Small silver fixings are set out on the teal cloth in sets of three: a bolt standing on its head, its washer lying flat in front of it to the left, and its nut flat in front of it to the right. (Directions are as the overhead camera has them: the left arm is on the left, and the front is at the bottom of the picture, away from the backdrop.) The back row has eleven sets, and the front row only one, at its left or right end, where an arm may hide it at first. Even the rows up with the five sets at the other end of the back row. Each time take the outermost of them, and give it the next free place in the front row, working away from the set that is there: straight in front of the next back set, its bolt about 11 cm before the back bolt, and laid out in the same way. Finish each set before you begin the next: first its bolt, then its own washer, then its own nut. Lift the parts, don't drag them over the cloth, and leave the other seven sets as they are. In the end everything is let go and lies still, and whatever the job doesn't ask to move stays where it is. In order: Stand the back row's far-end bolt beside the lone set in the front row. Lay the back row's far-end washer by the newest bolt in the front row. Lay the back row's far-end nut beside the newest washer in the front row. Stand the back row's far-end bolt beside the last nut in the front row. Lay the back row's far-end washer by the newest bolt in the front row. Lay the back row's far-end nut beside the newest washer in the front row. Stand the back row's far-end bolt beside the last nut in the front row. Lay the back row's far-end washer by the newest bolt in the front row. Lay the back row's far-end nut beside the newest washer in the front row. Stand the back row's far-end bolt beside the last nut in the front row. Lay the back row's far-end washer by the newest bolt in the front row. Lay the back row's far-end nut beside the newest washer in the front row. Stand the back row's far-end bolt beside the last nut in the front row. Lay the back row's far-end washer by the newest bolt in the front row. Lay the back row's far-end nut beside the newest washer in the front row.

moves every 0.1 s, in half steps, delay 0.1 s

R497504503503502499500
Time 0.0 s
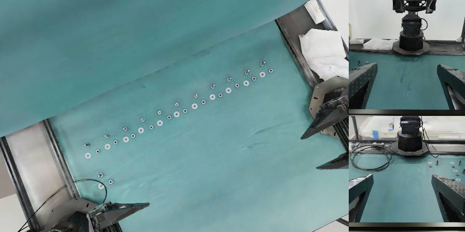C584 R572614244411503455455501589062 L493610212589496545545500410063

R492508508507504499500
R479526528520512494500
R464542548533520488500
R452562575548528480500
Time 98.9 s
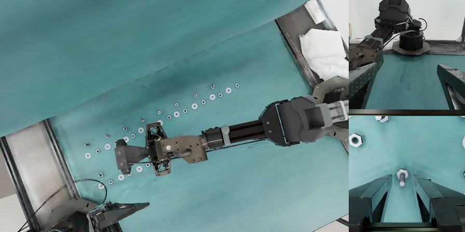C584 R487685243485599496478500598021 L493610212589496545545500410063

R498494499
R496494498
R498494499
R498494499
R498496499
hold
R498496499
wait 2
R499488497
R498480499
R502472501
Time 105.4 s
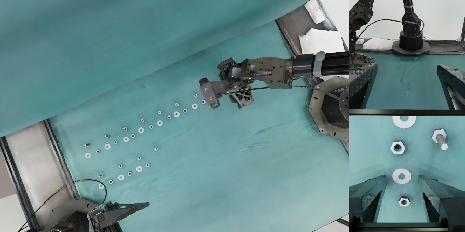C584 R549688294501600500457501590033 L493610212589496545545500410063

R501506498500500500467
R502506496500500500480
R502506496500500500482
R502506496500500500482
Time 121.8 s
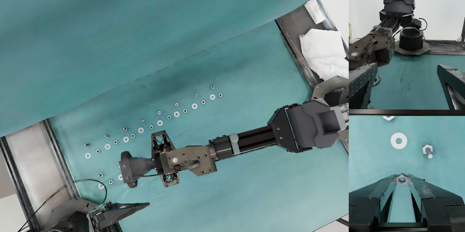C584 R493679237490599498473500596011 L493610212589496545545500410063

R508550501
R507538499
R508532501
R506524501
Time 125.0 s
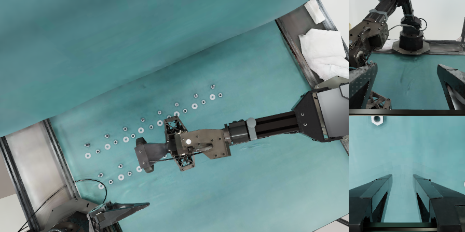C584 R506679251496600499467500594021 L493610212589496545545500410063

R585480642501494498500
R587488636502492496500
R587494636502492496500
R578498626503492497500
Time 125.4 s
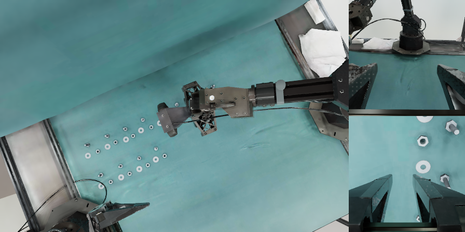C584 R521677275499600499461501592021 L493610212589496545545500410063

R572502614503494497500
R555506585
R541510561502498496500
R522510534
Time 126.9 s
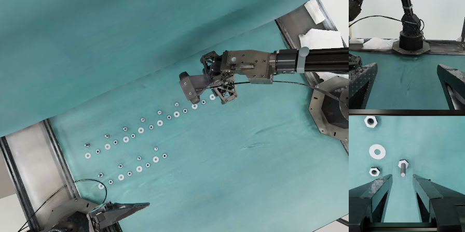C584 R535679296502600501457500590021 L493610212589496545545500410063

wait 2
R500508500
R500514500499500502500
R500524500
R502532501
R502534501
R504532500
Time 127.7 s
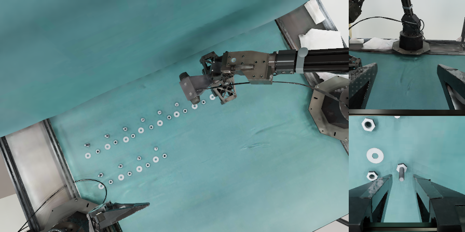C584 R534682296500600501457499590021 L493610212589496545545500410063

R504526500
R505522498
R505518498
R505516498
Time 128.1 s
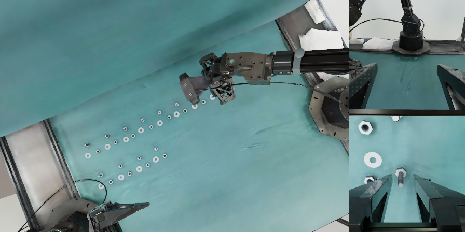C584 R534684296500600501457499590021 L493610212589496545545500410063

R505514498
R503514499
R504510500
R503506499
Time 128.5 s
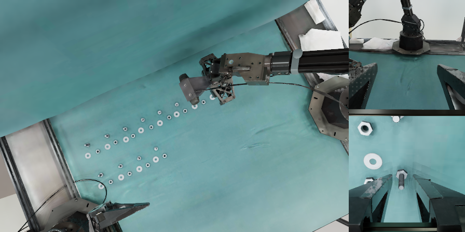C584 R534685296501600500457500590021 L493610212589496545545500410063

R501502498500500500479
R501502498500500500479
R501500498500500500491
hold
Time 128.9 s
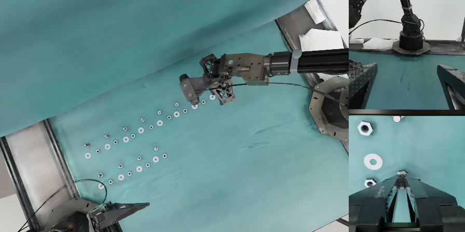C584 R535685296501600500457500590003 L493610212589496545545500410063

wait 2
R502492501
R500482500
R498464499
R497446501
R490436502
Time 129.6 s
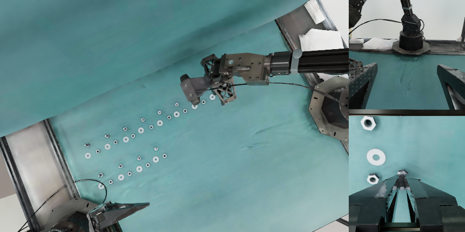C584 R536684296504600500457502590003 L493610212589496545545500410063

R488434502501500507498
R488450502
R486460503
R488472502
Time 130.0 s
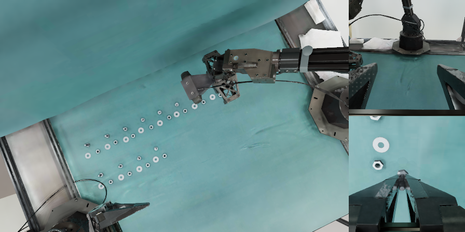C584 R536678296503600500457502590003 L493610212589496545545500410063

R488476503
R488478503
R488478503
R487478501
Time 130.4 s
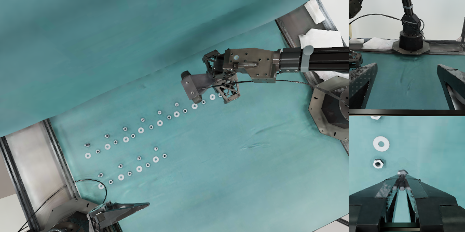C584 R536677296503600500457501590003 L493610212589496545545500410063

R490484502
R495492502
R497496501
hold
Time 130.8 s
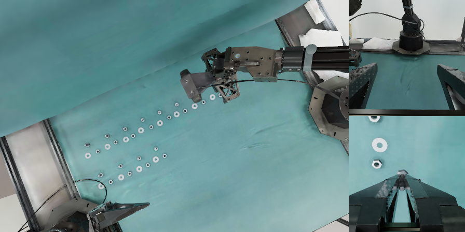C584 R535675296501600500457500590003 L493610212589496545545500410063

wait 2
R496498494
R491498490
R476498465498506499498
R463500440499508497498
R444504404500510496498
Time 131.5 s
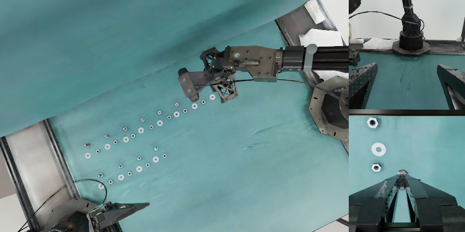C584 R532672295499600500460499592003 L493610212589496545545500410063

R431508383500510496498
R423510371500512496498
R421510370500512496498
R422516372500512496498
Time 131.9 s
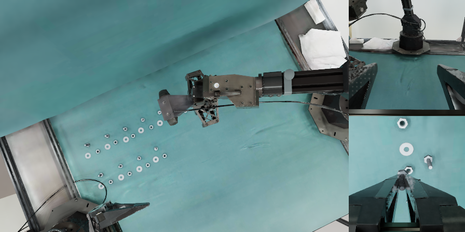C584 R517671273499600500470499595003 L493610212589496545545500410063

R424520375500514496498
R434528391500512496498
R444534404502510496498
R463536434502506496498
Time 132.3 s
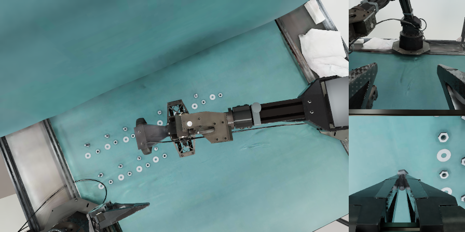C584 R505673256500600500477500597003 L493610212589496545545500410063

R478536455
R490530478501502498498
R497526488
R501518492
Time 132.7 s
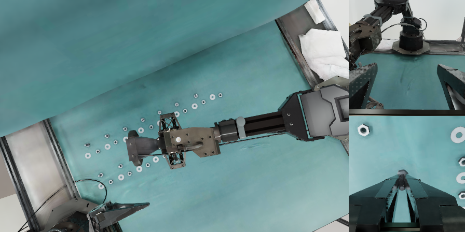C584 R501677250501600500480500598003 L493610212589496545545500410063

R501514492
R501510492
R503510493
R503510493
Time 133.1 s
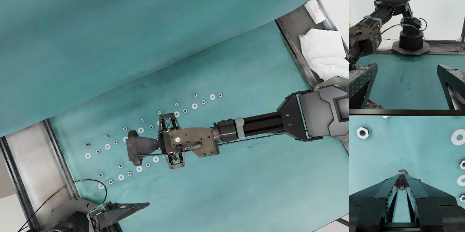C584 R500678250500600500480500598003 L493610212589496545545500410063

R503510493
R503520493
R502526494
R503532497
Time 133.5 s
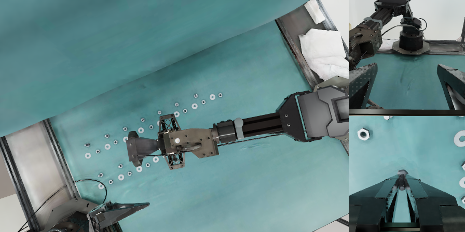C584 R500680249500600500480500598003 L493610212589496545545500410063

R505534498
R504528500
R506522501
R506516501
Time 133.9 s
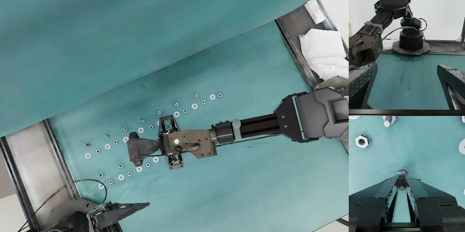C584 R500683249500600500480500598003 L493610212589496545545500410063

R506512502
R504508500
R504506500
R504506500
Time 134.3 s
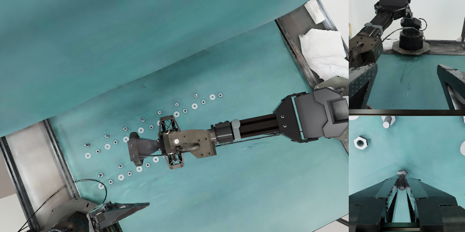C584 R500684249500600500480500598003 L493610212589496545545500410063

R504506500
R504506500501500498520
R504504500501500498520
R504502500500500500515
hold
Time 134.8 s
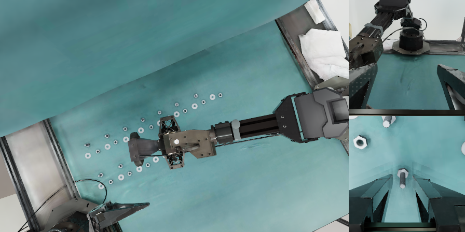C584 R501685249501600501480500598020 L493610212589496545545500410063

hold
R497492501
R498492499
R497492501
R498492499
R498492499
R496492498
R498494499
R498494499
R498492499
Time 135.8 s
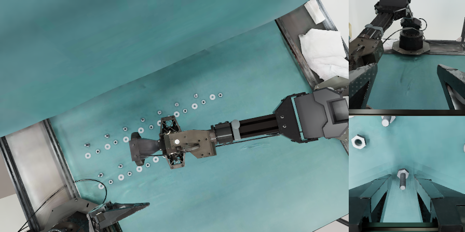C584 R501686249501600501480500598022 L493610212589496545545500410063

hold
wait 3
R500494500
R500486500
R499472502
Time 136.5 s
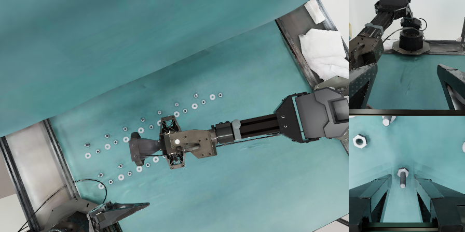C584 R501685249501600501480500598022 L493610212589496545545500410063

R500462500
R507458509500498500500
R514458519500496500500
R539472550500490500511
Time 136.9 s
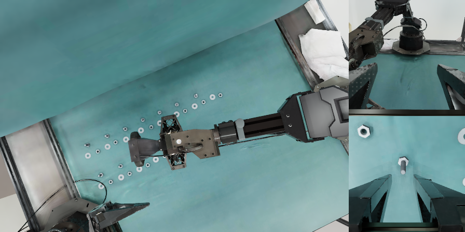C584 R502679249501600501480500598022 L493610212589496545545500410063

R562488579500488500511
R577494608500486500506
R588500623500486500500
R594508626501484498500
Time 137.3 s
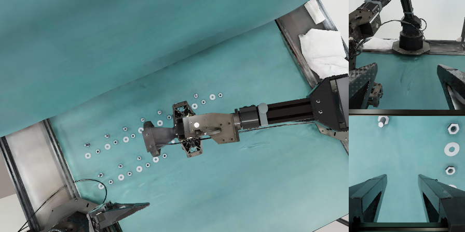C584 R513675261500600500470500595032 L493610212589496545545500410063

R599512619501484498500
R588518604502486496500
R580522592500488496500
R561526566500490496500
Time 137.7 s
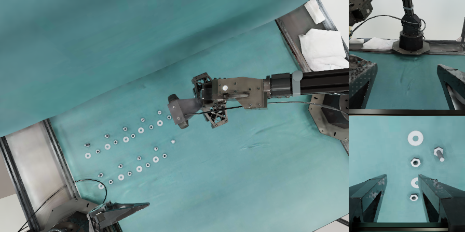C584 R528675280500600501460499592032 L493610212589496545545500410063

R545530548500494496500
R526528526
R514524513
R510522507
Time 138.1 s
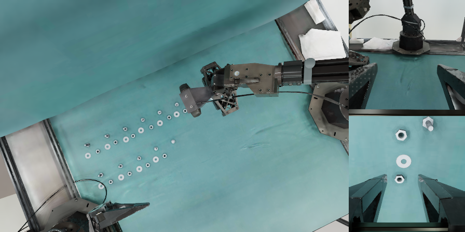C584 R534677287499600501457499590032 L493610212589496545545500410063

R509520508
R508518508
R508518508
R508516506
R508516506
R507518505
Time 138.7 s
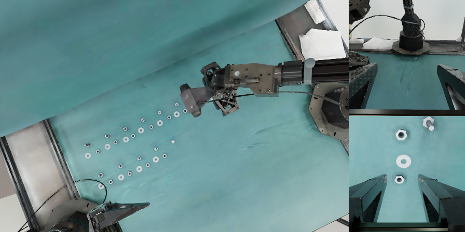C584 R534677287499600501457499590032 L493610212589496545545500410063

R507516505
R506514502
R502508501
R502506501
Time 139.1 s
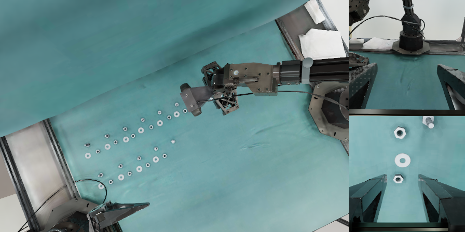C584 R535679288501600500457500590032 L493610212589496545545500410063

hold
hold
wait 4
R500512500
R500526500
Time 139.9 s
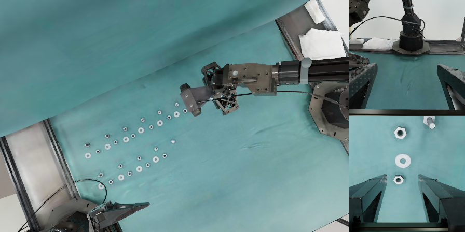C584 R535679288501600500457500590032 L493610212589496545545500410063

R500538500
R501542498
R502536501
R502526501
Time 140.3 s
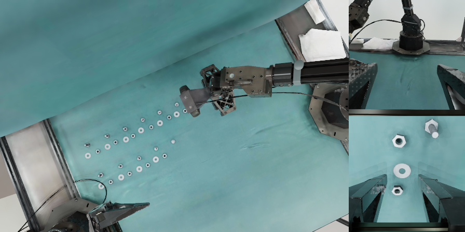C584 R535685288501600500457500590032 L493610212589496545545500410063

R500514500
R500508500
R502508501
R500506500
